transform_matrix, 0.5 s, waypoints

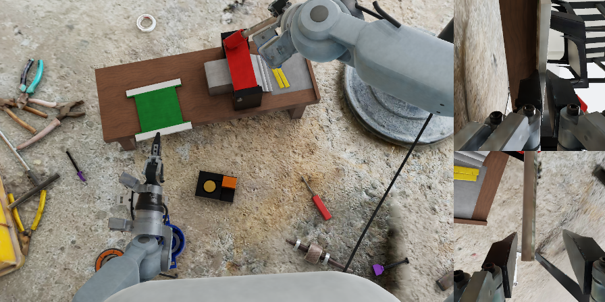R 652 -132 365, 61 8 -79, 63 55 55, 39. L 475 157 144, 99 -12 1, -1 0 100, 6. Camera 104 7 1197, 29 -2 -96, -5 -100 0
right matrix: -0.478 0.630 0.613 0.652 0.832 0.549 0.085 -0.132 -0.283 0.550 -0.786 0.365; gripper: 0.039
left matrix: 0.120 -0.006 0.993 0.475 0.993 0.004 -0.120 0.157 -0.004 1.000 0.007 0.144; gripper: 0.006

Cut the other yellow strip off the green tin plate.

right matrix: -0.478 0.630 0.612 0.652 0.832 0.549 0.084 -0.132 -0.283 0.549 -0.787 0.364; gripper: 0.040
left matrix: 0.112 -0.006 0.994 0.476 0.994 0.006 -0.112 0.161 -0.005 1.000 0.006 0.144; gripper: 0.000
